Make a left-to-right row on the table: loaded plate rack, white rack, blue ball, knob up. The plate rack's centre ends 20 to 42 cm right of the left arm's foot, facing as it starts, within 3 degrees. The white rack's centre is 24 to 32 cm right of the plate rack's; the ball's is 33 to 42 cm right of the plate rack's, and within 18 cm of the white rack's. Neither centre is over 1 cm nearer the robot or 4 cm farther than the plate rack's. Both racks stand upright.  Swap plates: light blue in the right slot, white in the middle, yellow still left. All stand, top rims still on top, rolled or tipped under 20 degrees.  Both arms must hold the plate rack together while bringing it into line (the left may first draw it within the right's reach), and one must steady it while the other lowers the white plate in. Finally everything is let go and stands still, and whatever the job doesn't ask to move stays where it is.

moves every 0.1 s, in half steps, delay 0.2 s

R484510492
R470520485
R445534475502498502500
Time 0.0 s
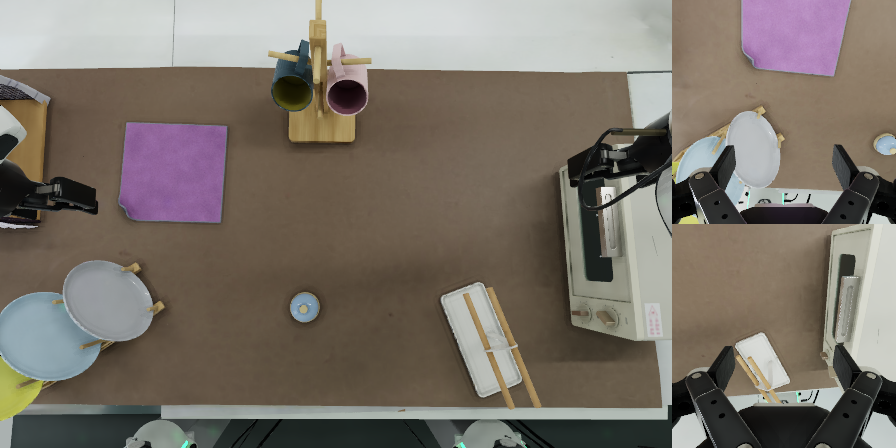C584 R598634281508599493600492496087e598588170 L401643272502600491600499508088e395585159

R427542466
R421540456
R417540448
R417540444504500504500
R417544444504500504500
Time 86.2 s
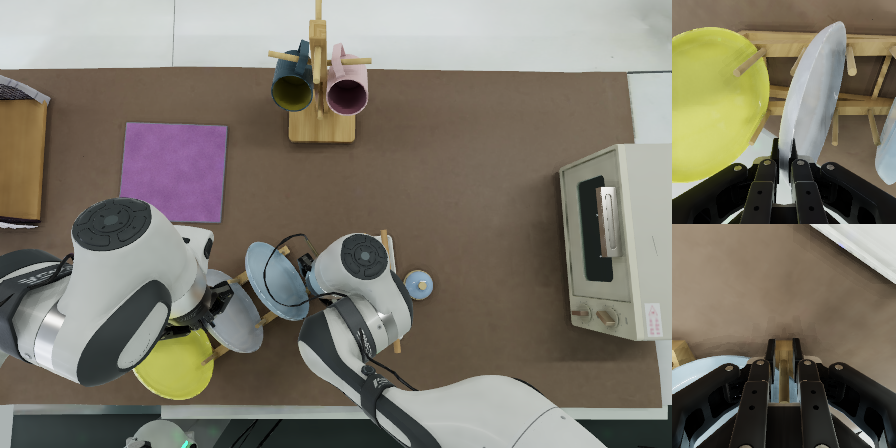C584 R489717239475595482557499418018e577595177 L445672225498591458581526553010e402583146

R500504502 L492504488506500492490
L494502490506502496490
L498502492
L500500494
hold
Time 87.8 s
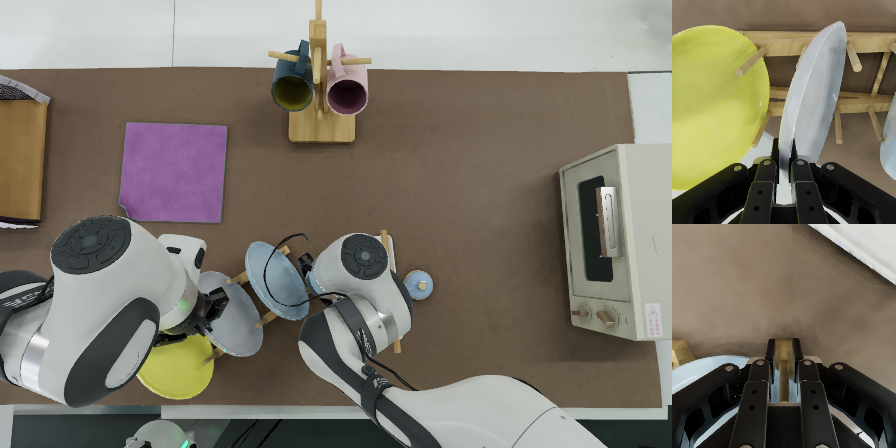C584 R489717239475595482557500418018e577595177 L444673224501592461582521553010e401583141

L500496504
L500496504
L500496504500498500540
L500496504500498500540
L498496502500498500540
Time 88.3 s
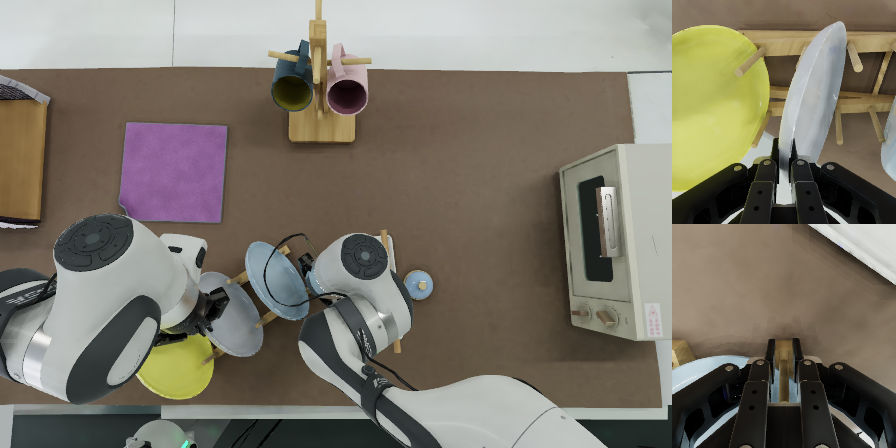C584 R489717239475595482557500418018e577595177 L444673224501592461582522553010e401583142

L498498502500498500534
L498500502500500500522
L498502500500500500510
L496502500
hold
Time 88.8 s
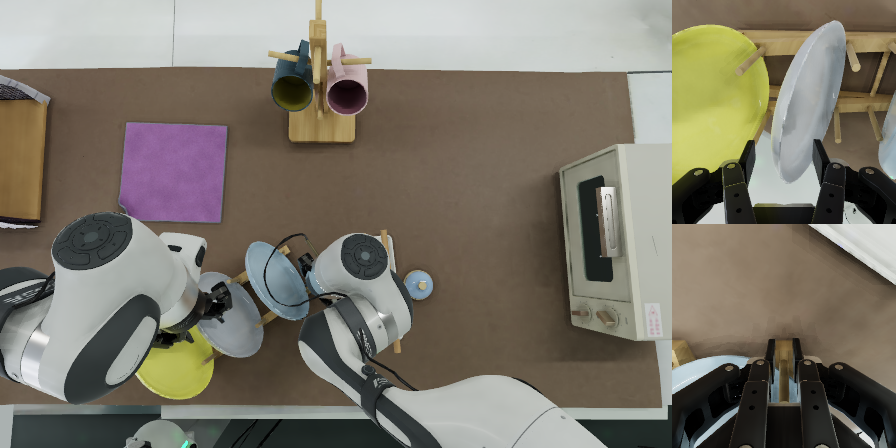C584 R489717239475595482557500418018e577595177 L444672224501592461582522553056e401583142

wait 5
R500504502500500500518 L498484498
R500502502500500500518 L496466498
R500502502500500500518 L492436496
R498502496498500502510 L486414496
R492496488 L484412494
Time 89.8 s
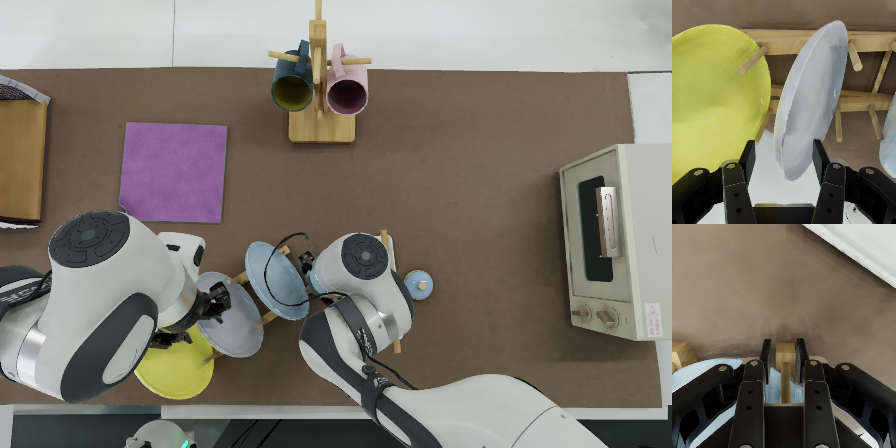C584 R490718240475595483557500418031e577595177 L444671224501592460582522553056e401583142

R496478492 L470408493
R502462496 L458410487
R508456498 L456422487
R516432498 L460436487
R526410499 L464452489
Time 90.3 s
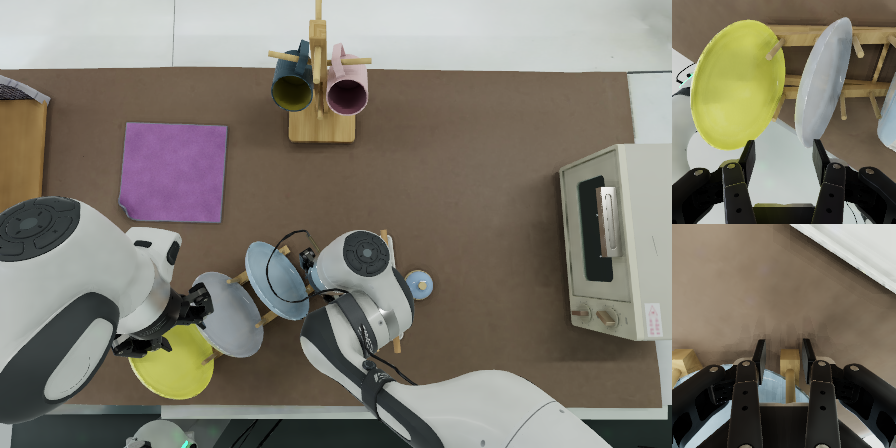C584 R490718241475595484556501417036e577595177 L440656224502591459581523554056e401583141

R528398499 L470464489
R526394493 L478476491
R518402488 L486484492
R514414484 L492488492
R510428482 L494490492
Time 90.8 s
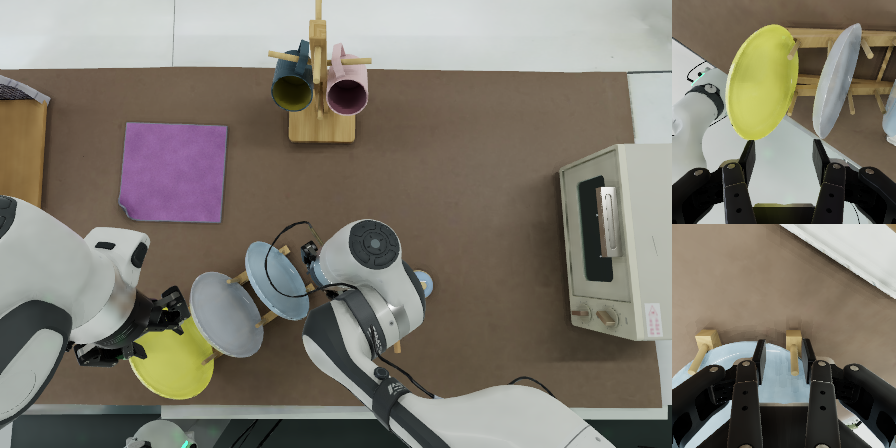C584 R492705244475596484557501418036e580592173 L435649223502591459581523554056e400582138

R508440482494500502500 L494490492
R508454482494502502500 L494492492
R508460482494502502500 L494492492
R508462482494502502500 L494494492
R508462482494504502500 L496498494
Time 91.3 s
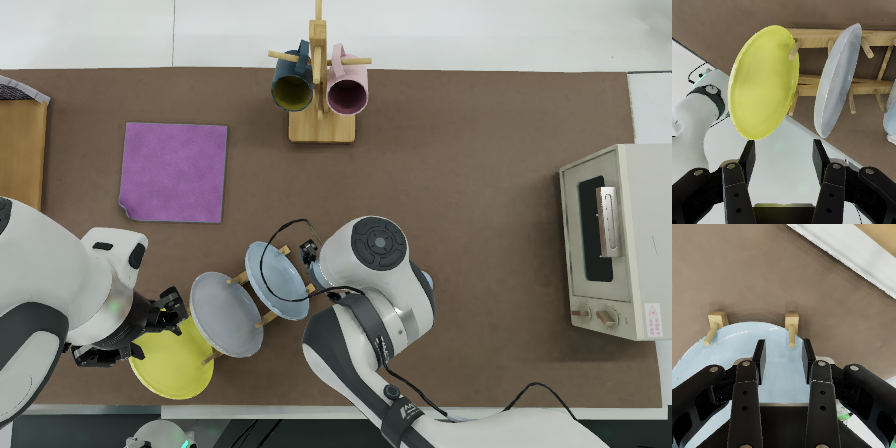C584 R492696244476596484558501419036e581590169 L435648223502592460582522554056e400582138

R508460482494504502500 L498502496
R508458482494504502500 L500506496
R510460482494504502500 L500510498
R510466480494504502500 L500510498
R510472480492504502500 L500506498
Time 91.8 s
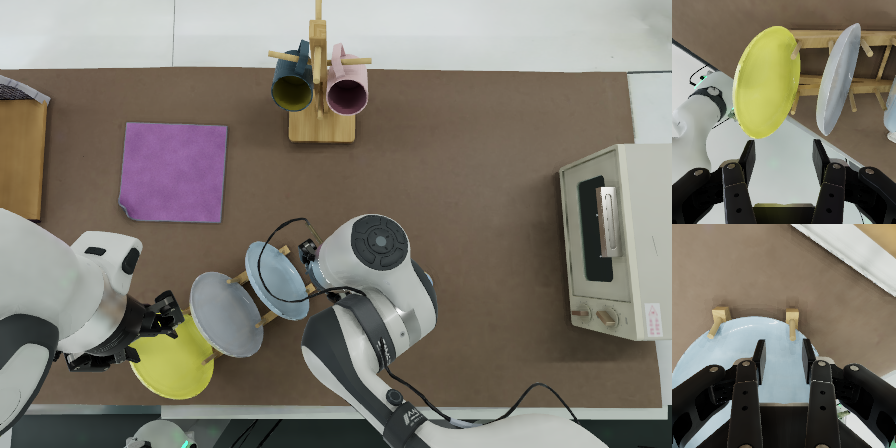C584 R492693244476596484558502419036e582590168 L434647222501592461582521553056e400583136

R508476480492504502500 L502504500
R508478482492504502500
R508478482494504502500
R506478482494504502500
R506480484
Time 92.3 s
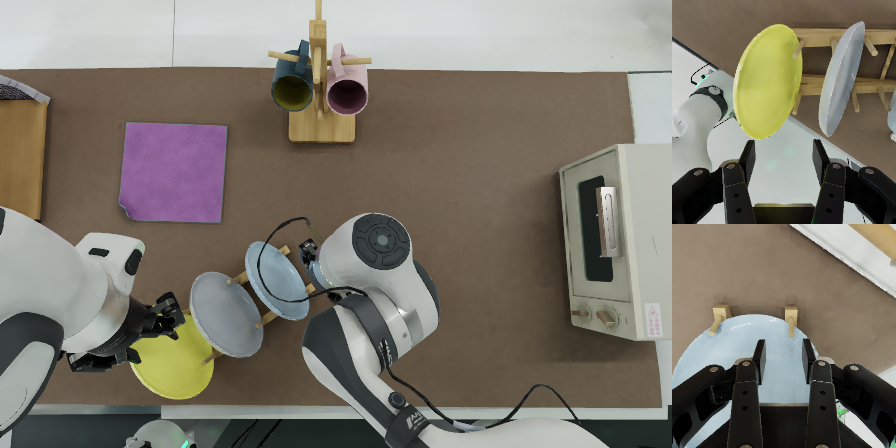C584 R492691244476596484558501419036e582589167 L434648222501592460582522553056e400583136

R506486488
R504494492
R504502494
R502506496
R502508496
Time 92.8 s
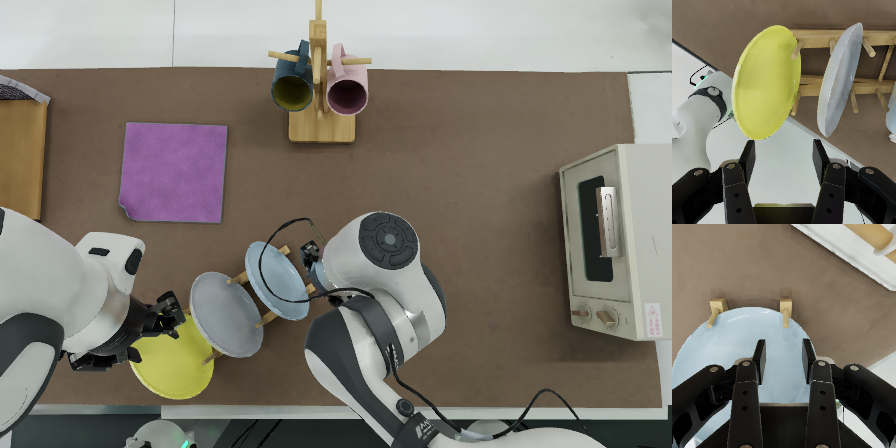C584 R493688242475595482557500418036e583588166 L434648222501592461582522553056e400583136

R500504500
hold
hold
R496500502
R496500502
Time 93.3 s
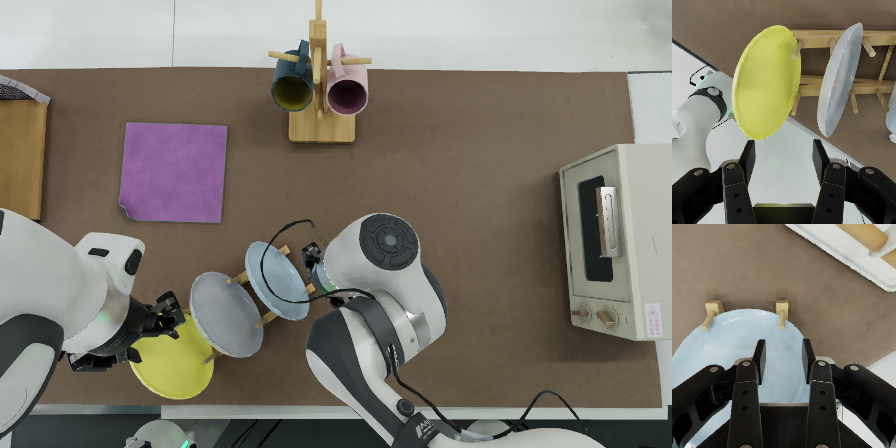C584 R494689242475595481557499418036e583588166 L434648222501592461582522553056e400583136

hold
hold
hold
hold
hold
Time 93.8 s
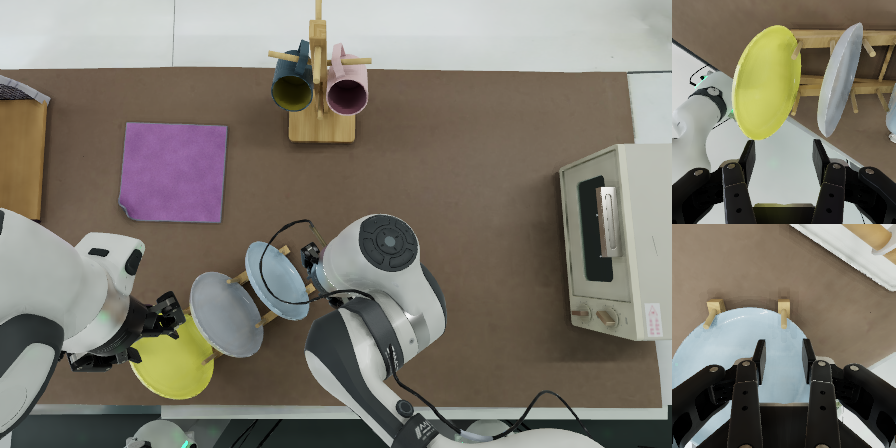C584 R493689242475595482557500418036e583588165 L434648222501592461582522553056e400583136

hold
hold
hold
hold
hold
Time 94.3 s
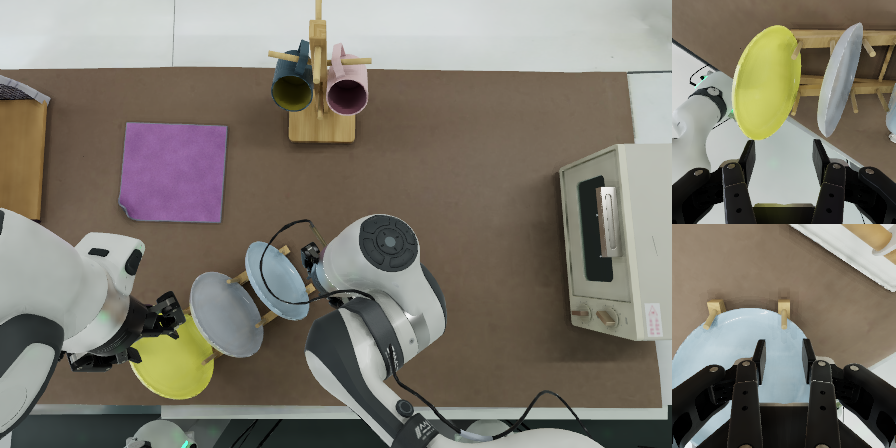C584 R493689242475595482557500418036e583588165 L434648222501592461582522553056e400583136

hold
hold
hold
hold
hold
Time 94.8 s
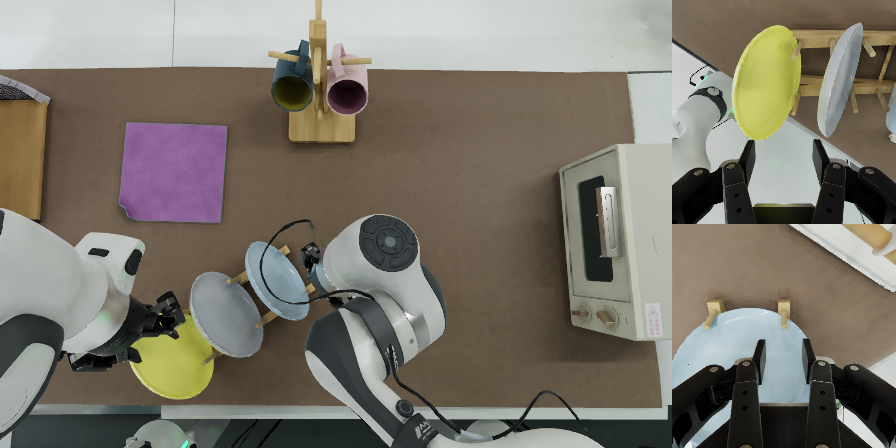C584 R493689242475595482557500418036e583588165 L434648222501592461582522553056e400583136

done
